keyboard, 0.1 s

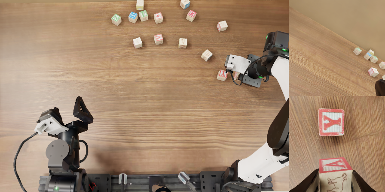R 352 827 353, -13 96 25, 29 -20 94, 33. L -244 724 204, -17 16 97, 86 -45 22, 91. Camera 893, -1 95 31, 100 1 0

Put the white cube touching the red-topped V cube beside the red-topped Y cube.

R> a1 f6 w1 x33
